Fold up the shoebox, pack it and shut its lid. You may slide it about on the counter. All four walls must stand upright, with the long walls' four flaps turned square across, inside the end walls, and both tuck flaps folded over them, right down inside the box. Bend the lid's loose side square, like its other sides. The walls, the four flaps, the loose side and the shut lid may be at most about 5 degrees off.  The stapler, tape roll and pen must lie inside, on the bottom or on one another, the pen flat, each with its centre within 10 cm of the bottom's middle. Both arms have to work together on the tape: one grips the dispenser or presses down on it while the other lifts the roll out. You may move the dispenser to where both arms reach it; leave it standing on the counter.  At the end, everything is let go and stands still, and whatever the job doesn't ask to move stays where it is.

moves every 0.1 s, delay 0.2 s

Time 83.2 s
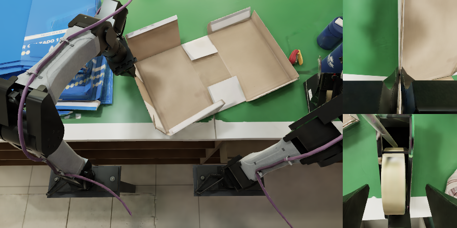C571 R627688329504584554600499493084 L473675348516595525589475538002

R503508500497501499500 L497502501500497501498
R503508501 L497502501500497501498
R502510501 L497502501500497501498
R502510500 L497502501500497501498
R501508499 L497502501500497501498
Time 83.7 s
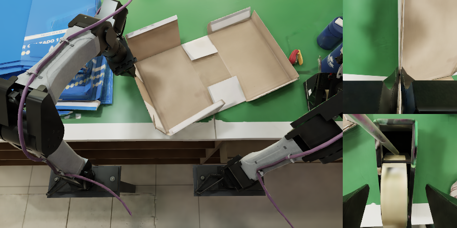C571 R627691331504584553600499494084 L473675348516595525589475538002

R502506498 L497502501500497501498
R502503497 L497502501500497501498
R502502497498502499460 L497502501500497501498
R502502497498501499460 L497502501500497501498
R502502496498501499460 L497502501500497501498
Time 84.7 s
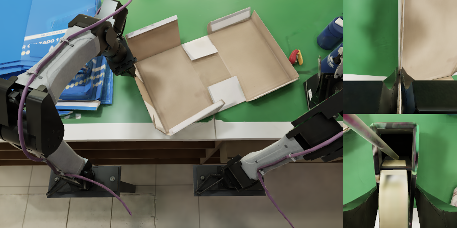C571 R627693332504585553600500493050 L473675348516595525589475538002

R502501497 L497502501500497501498
R502501497 L497502501500497501498
R502501497 L497502501500497501498
R502501497 L497502501500497501498
R502501497 L497502501500497501498
R502501497 L497502501500497501498
R502501497 L497502501500497501498
R502501497 L497502501500497501498
R502501497 L497502501500497501498
R502501497 L497502501500497501498
R502485496 L497502501500497501498
R501469496 L497501501500497501498
R501454497 L497502501500497501498
R505440501502501495490 L497502501500497501498
R508432505506501491490 L497502501500497501498
R509426508509501488490 L497501501500497501498
R507430508510507486490 L497501501500497501498
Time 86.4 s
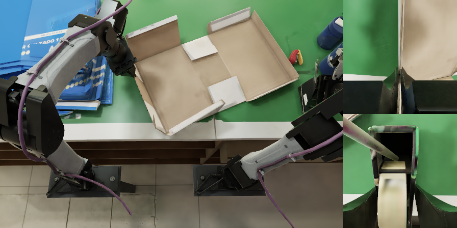C571 R621691326495590544599510492050 L473675348516595525589475538002

R503433507511514485490 L497502501500497501498
R501441506510519486490 L497502501500497501498
R495453501508522489490 L497502501500497501498
R492464498507524493490 L497502501500497501498
R494468497506525493490 L497502501500497501498
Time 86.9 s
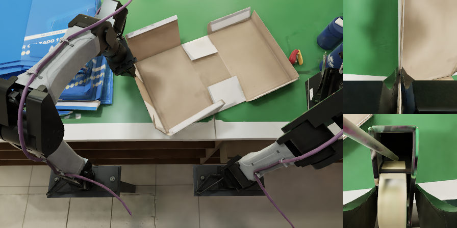C571 R620681327506589545598504480050 L473675348516595525589475538002

R496466497506525492490 L497502501500497501498
R498463498507525490490 L497502501500497501498
R499462499507526489490 L497501501500497501498
R499463499507526489490 L497502501500497501498
R499465498507526490490 L497502501500497501498
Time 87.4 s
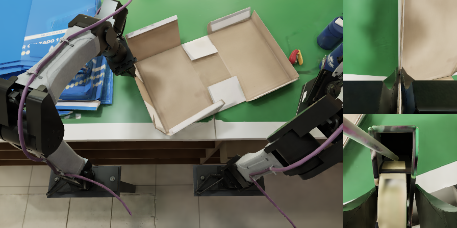C571 R614683324517590539588504453050 L473675348516595525589475538002

R500466497507526490490 L497502501500497501498
R501466497507527489490 L497502501500497501498
R503466498507527488490 L497502501500497501498
R503466498507527488490 L497501501500497501498
R503467497507527488490 L497502501500497501498
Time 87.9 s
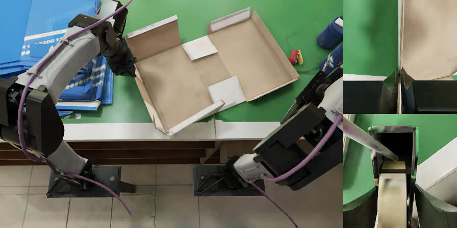C571 R609683321528591530571501430050 L473675348516595525589475538002

R503468496507527488490 L497502501500497501498
R504468496507527488490 L497502501500497501498
R504469495507528488490 L497502501500497501498
R503470495506528489490 L497502501500497501498
R503472495506528489490 L497501501500497501498
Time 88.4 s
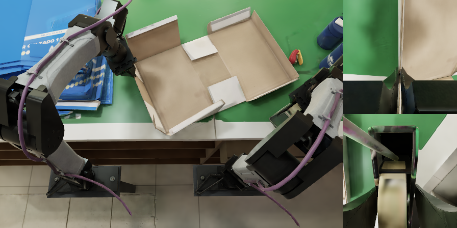C571 R604683320537591519548499412050 L473675348516595525589475538002

R505473495506528488490 L497502501500497501498
R508479497506522487490 L497502501500497501498
R510485498506517487490 L497502501500497501498
R513492499506511487490 L497502501500497501498
R515495501506507488490 L497502500500497501498
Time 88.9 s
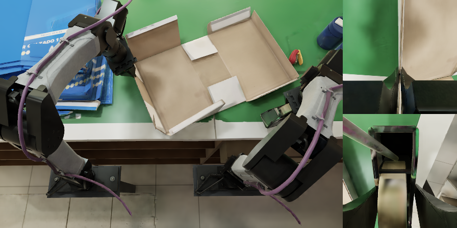C571 R600686317541591506523497403050 L473675348516595525589475538002

R515488502505505488490 L497502501500497501498
R515487502504504489490 L497502501500497501498
R517488503504503489490 L497502501500497501498
R517486504504503489490 L497502501500497501498
R516487503503502490490 L497502501500497501498
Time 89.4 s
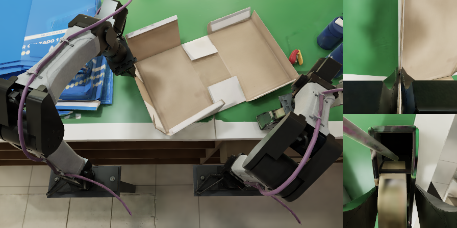C571 R600692316543590505517498401050 L473675348516595525589475538002

R516488503503502491490 L497502501500497501498
R515488503503502491490 L497501501500497501498
R515491502503502491490 L497502501500497501498
R515494503502502491490 L497502501500497501498
R515495503502502492490 L497502501500497501498
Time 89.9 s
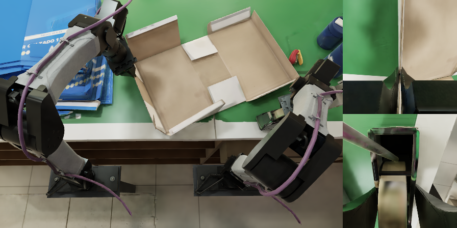C571 R600693316544589507517499401050 L473675348516595525589475538002

R515498503502502492490 L497501501500497501498
R515501503501502492490 L497501501500497501498
R515502503501502493490 L497502501500497501498
R515502503500502493490 L497502501500497501498
R515502503500502493490 L497501501500497501498
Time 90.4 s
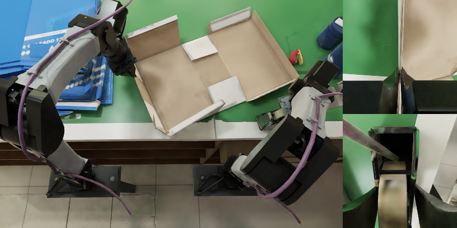C571 R600693316546589508517500401050 L473675348516595525589475538002

R515502503500502493490 L497502501500497501498
R515502503500502493490 L497502501500497501498
R515502503500502494490 L497502501500497501498
R515502503500503494490 L497502501500497501498
R515502503500503494490 L497502501500497501498
R515502503500502494490 L497501501500497501498
R509501501500501497531 L497502501500497501498
R503500500500500500531 L497502501500497501498
R501499499500500500527 L497502501500497501498
R498497496 L497502501500497501498
R495479495 L497502501500497501498
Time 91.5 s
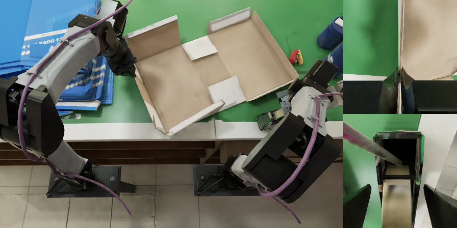C571 R601694317546588509517501401079 L473675348516595525589475538002

R490463494 L497501501500497501498
R492445500503501496500 L497501501500497501498
R499433509507502492500 L497502501500497501498
R501434508507502491500 L497502501500497501498
R502440505505502492500 L497501501500497501498
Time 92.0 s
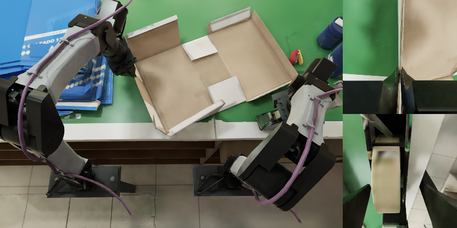C571 R593687313540592504518496402080 L473675348516595525589475538002

R510446505507497487461 L497501501500497501498
R517450506510492482461 L497502501500497501498
R522454505511488479477 L497502501500497501498
R525456504510485478500 L497501501500497501498
R525462500507483479500 L497502501500497501498
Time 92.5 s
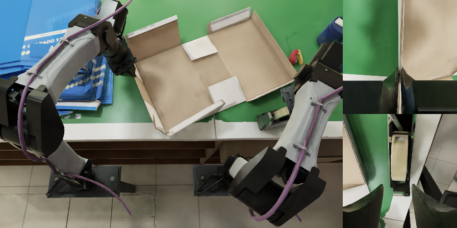C571 R593670316547587514522504403041 L473675348516595525589475538002

R523467497505483480500 L497502501500497501498
R519479496504482481500 L497501501500497501498
R517487496504481481500 L497502501500497501498
R515497495503481482500 L497502501500497501498
R513503496503480482500 L497502501500497501498
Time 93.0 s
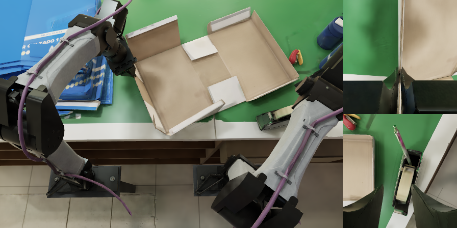C571 R603657321562568538543511410041 L473675348516595525589475538002

R512507497503480482500 L497501501500497501498
R511509498503479482500 L497502501500497501498
R508509499502481484500 L497501501500497501498
R505508501501484487500 L497501501500497501498
R503505502501487490500 L497502501500497501498
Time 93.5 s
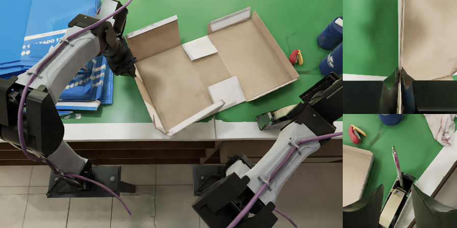C571 R610661321566549557562508422041 L473675348516595525589475538002

R503501501501490491500 L497502501500497501498
R503502500500494494500 L497502501500497501498
R503503500500496496500 L497501501500497501498
R505504500499498497500 L497501501500497501498
R506505499 L497502501500497501498
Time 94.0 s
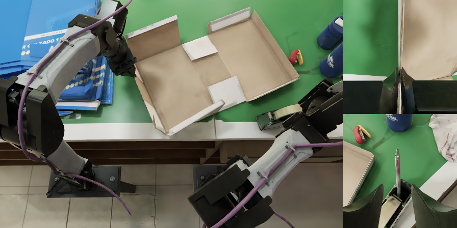C571 R611664322562540568573504431041 L473675348516595525589475538002

R505504498 L497502501500497501498
R504501497 L497502501500497501498
R504498496 L497501501500497501498
R504497496 L497502500500497501498
R504497496 L497502501500497501498
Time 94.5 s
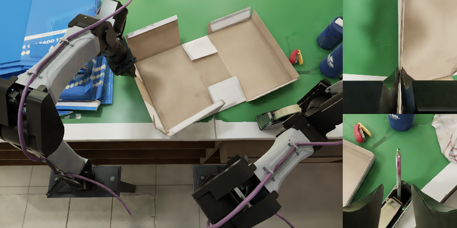C571 R612667323560541569574504433041 L473675348516595525589475538002

R504497496 L497502501500497501498
R503497497 L497502501500497501498
R502497498 L497502501500497501498
R501497498 L497502501500497501498
R501498499 L497501501500497501498
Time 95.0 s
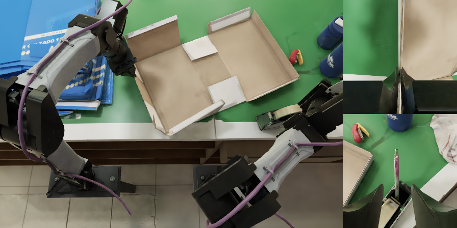C571 R613666323561540568574502433041 L473675348516595525589475538002

R500498499 L497502501500497501498
R500498500 L497501501500497501498
L497501501500497501498
L497502501500497501498
L497502501500497501498
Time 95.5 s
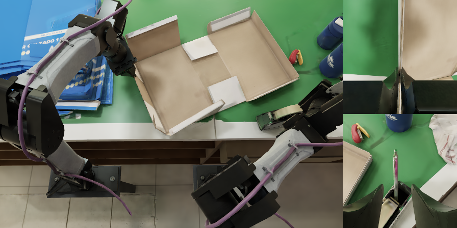C571 R613666323561540568574501433041 L473675348516595525589475538002

R506503507501499499500 L497502501500497501498
R511507515502497499500 L497501501500497501498
R514516519502496500500 L497502501500497501498
R512522521501494502500 L497502501500497501498
R505518515500495502460 L497502501500497501498
R499513509499496503460 L497502501500497501498
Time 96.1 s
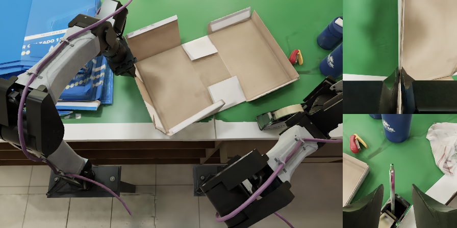C571 R618666327563533570574500433041 L473675348516595525589475538002

R496506505499497502481 L497502501500497501498
R500507500 L497502501500497501498
R501507500 L497502501500497501498
R501507500 L497501501500497501498
R500507501 L497502501500497501498
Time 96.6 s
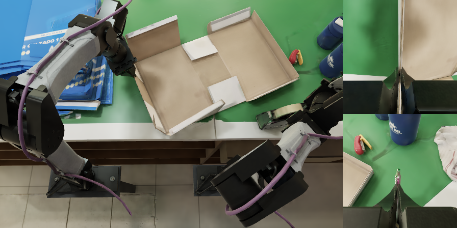C571 R618668330559533574578502437000 L473675348516595525589475538002

R500506501 L497502501500497501498
R505495505 L497502501500497501498
R509483510 L497502501500497501498
R512470513 L497501501500497501498
R514458515 L497501501500497501498
R514449513503501495500 L497502501500497501498
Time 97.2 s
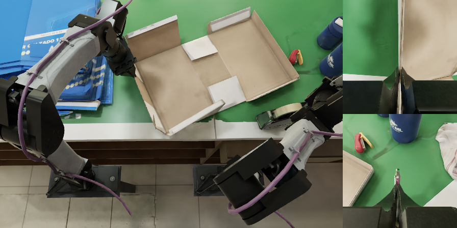C571 R618668331557538573578503437000 L473675348516595525589475538002

R509448511504500495500 L497501501500497501498
R504463508504500497500 L497502501500497501498
R502473506504500497500 L497501501500497501498
R501479506504500497500 L497501501500497501498
R501480505503499497500 L497502501500497501498
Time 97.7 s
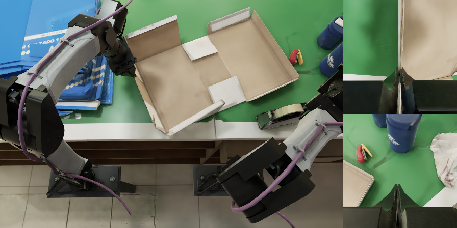C571 R622658333558539571577502436000 L473675348516595525589475538002

R501480505503499497500 L497502501500497501498
R501480505504499497500 L497501501500497501498
R501483505503500497500 L497501501500497501498
R500489503 L497502501500497501498
R500491501 L497502501500497501498
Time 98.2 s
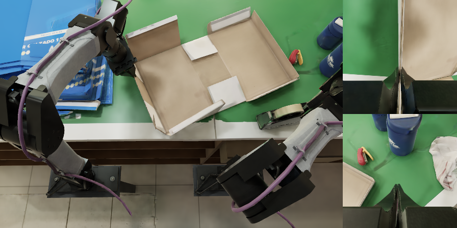C571 R622655334558537572577502437000 L473675348516595525589475538002

R500494500 L497501501500497501498
R500497500 L497501501500497501498
L497502501500497501498
L498502501500497501498
L497501501500497501498
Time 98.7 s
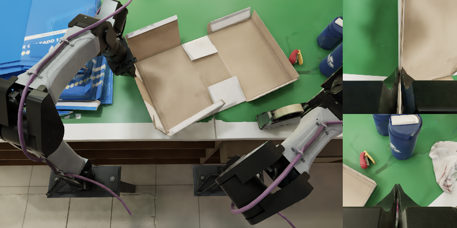C571 R622653335559535573577502437000 L473675348516595525589475538002

R493511491499501501536 L497502501500497501498
R487522483498503502536 L497502501500497501498
R487524484497503503524 L497501501500497501498
R486535481495504505500 L497502501500497501498
R486539479495504506500 L497501501500497501498
R487537481495504506500 L497502501500497501498
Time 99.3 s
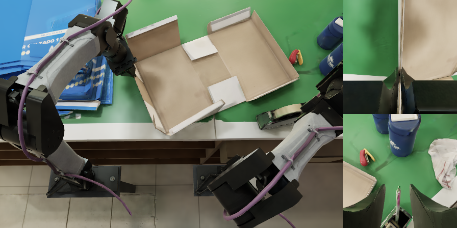C571 R619653332561534572576501435036 L473675348516595525589475538002

R492534486496503505500 L497502501500497501498
R495535489496503505500 L497502501500497501498
R495532490496503505500 L497501501500497501498
R499529495496502504500 L497501501500497501498
R503526499497502503500 L498502501500497501498
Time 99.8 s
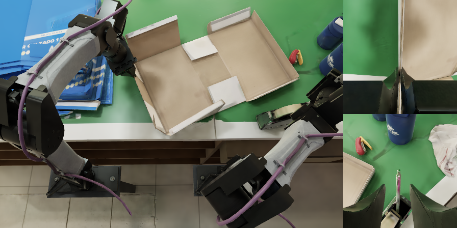C571 R616661328562538569574501433036 L473675348516595525589475538002

R503529501497501504500 L497501501500497501498
R499532499496501506500 L497501501500497501498
R498531498496500506500 L497502501500497501498
R498528500496500505500 L497502501500497501498
R499529501496500505500 L497501501500497501498
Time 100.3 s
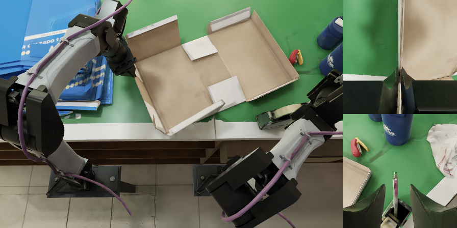C571 R618663329563537568573501432036 L473675348516595525589475538002

R499529501496500505500 L497501501500497501498
R499528500496500505500 L497501501500497501498
R498526498497500505500 L497501501500497501498
R497524497497500505500 L497502501500497501498
R496523496497500505500 L497502501500497501498
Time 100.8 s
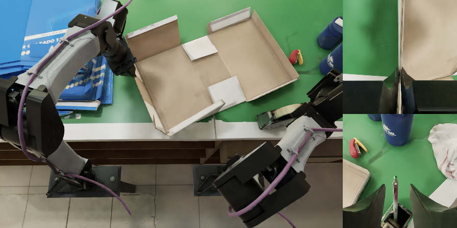C571 R620665331563537568573501432036 L473675348516595525589475539002

R495523496496500505500 L497502501500497501498
R495523496496500505464 L497501501500497501498
R495522496497500505464 L497501501500497501498
R495519496497500504484 L497502501500497501498
R497519494496501503495 L497501501500497501498
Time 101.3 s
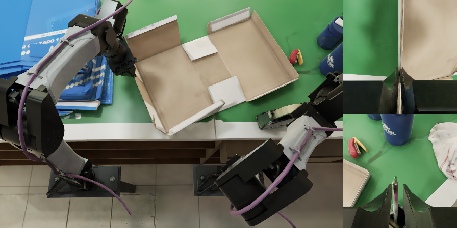C571 R620666331563538568573501432011 L473675348516595525589475539002

R497518495496501504495 L497502501500497501498
R497518494496501504495 L497501501500497501498
R497518494496501504495 L497501501500497501498
R497517495496501504495 L497502501500497501498
R497517495496501504495 L497502501500497501498
R497517495496501504495 L497502501500497501498
R497517495496501504495 L497502501500497501498
R497517495496501504495 L497501501500497501498
R497517495496501504495 L497501501500497501498
R497517494496501504495 L497501501500497501498
R497518495496501504495 L497501501500497501498
R497517495496501504495 L497501501500497501498
R497517495496501504495 L497501501500497501498
R497517495496501504495 L497501501500497501498
R497517495496501504515 L497502501500497501498
R497517494496501504515 L497501501500497501498
R497517495496501504512 L497501501500497501498
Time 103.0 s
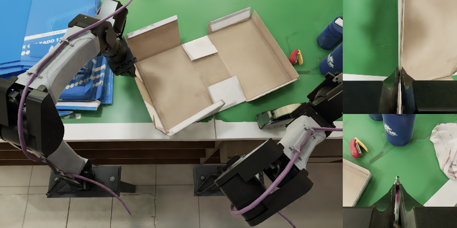C571 R620666331563537569573502432007 L473675348516595525589475539002

R502497499 L497501501500497501498
R505488503503500496500 L497501501500497501498
R506488505503499496500 L497501501500497501498
R504490505502499497500 L497501501500497501498
R503492504 L497501501500497501498
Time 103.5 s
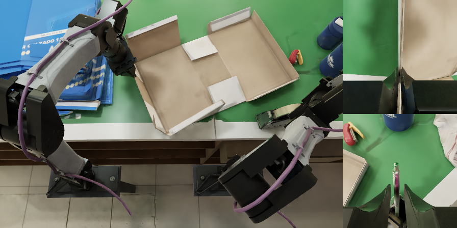C571 R618674329561544566573502431019 L473675348516595525589475539002

R503492503 L497501501500497501498
R503492503 L497502501500497501498
R503492503502500498486 L497502501500497501498
R503492503502500498486 L497501501500497501498
R503492503502500498494 L497501501500497501498
R504492502 L497501501500497501498
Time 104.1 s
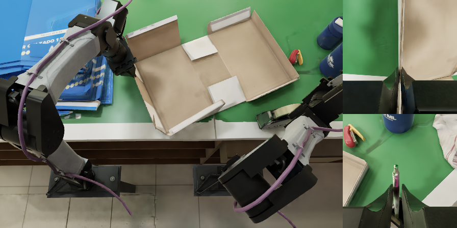C571 R618674330561544566573502431010 L473675348516595525589475539002

R503493502 L497501501500497501498
R503493502 L497502501500497501498
R503493502 L497501501500497501498
R503493502 L497501501500497501498
R507485507 L497502501500497501498
R511476511 L497501501500497501498
R509483508 L497501501500497501498
R503497502 L497501501500497501498
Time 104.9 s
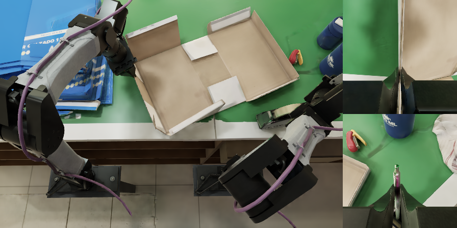C571 R620669331562541567573503432007 L473675348516595525589475539002

R497509499497500503500 L497501501500497501498
R495513498496499504500 L497502501500497501498
R495512499497499503500 L497502501500497501498
R495510499497499503500 L497501501500497501498
R496508500498499502500 L497501501500497501498
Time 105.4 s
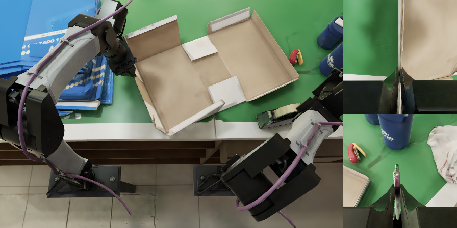C571 R623665333563539567572502431008 L473675348516595525589475539002

R496506500 L497501501500497501498
R497504500 L497502501500497501498
R498504500 L497501501500497501498
R498503499 L497502501500497501498
R498503499 L497502501500497501498
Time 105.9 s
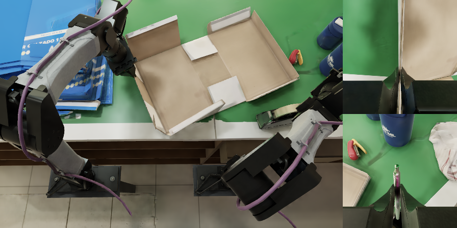C571 R622666333562541567573502431008 L473675348516595525589475539002

R498503499 L497501501500497501498
R498503500 L497501501500497501498
R498503499 L497502501500497501498
R499503499 L497502501500497501498
R499503499 L497501501500497501498
R499503499 L497501501500497501498
R499503499 L497501501500497501498
R499502499 L497501501500497501498
L497501501500497501498
L497501501500497501498
L497502501500497501498
R503487503 L497501501500497501514
R507475507 L497501501500497501511
R504463510 L498500501500497501539
R501455514502500497500 L501493505503498499530
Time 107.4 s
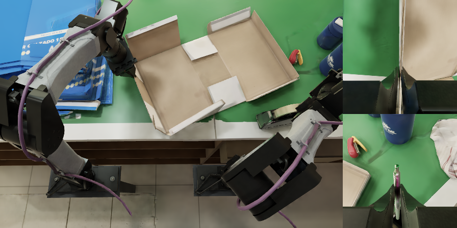C571 R621667333561543566573502431008 L472677347514596524589477539008

R487461516498495498500 L502492505503499498518
R476468516494491498500 L503492504503500498500
R481471513497492497500 L503492504503500498500
R481473514497492495500 L502481501503500498500
R476479514496491496500 L500470498503500498500
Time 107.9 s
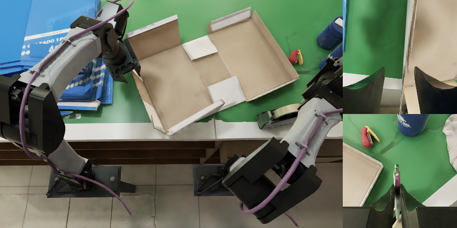C571 R613663336553554565578501437008 L472678347512597523588479542043

R472482516495490496500 L500462497503500498500
R471482516495491496500 L502460498507504497526
R471481516494491496500 L503463497508508497526
R473481516495492497500 L504468494507510498514
R473483517495492497500 L507473492508515498500
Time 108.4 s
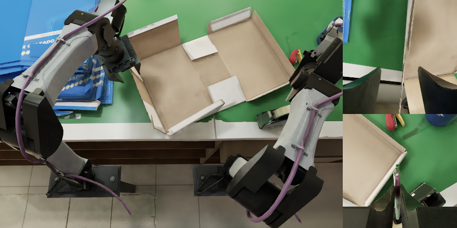C571 R598665340540565564587496450008 L471671345512597522589480542062

R471488518494491499500 L508476490509518499500
R472492518494492500500 L510479488509519499500
R471493518494492500500 L510482485508520500500
R469493519494492500500 L509486484507521500500
R470493520494493501500 L508489483506521500500
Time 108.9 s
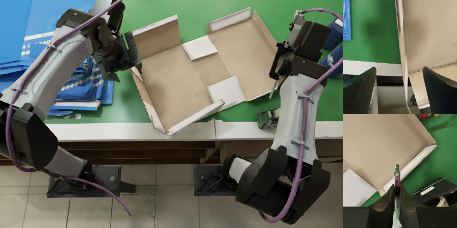C571 R582666344529575560594491466008 L472664342515595528593477527069

R470494520494493502500 L508491482506521500500
R468494520494493502500 L508491481507521500500
R468494520495493502500 L509491482507521500500
R467494521495493502500 L509490483507521500500
R465495521494493503500 L509490483507521501500
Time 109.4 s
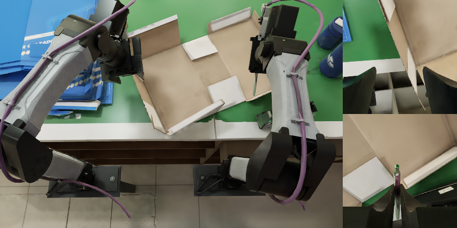C571 R566669348517584551598490484008 L475661336520593531597477505069

R466496521494493503500 L509492483506521500500
R465497521494493503500 L508491483506521500500
R463497521494492503500 L508491482507521500500
R463497521494492504500 L508492482506521500500
R462499521494492505500 L509491482507521500500
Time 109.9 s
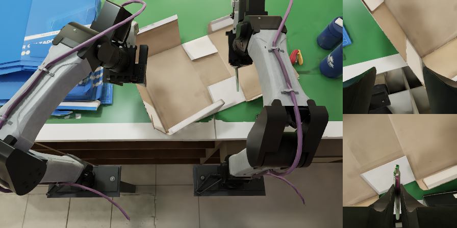C571 R550671351509592538600491499008 L478658331525591532596479483069

R460501521493492505500 L509492482507522501500
R461501519494492506500 L508493483506521501500
R462508517496494505500 L508492483506521501500
R463514513497496505500 L507492481506522501500
R468513510498498504500 L507493481505520500500
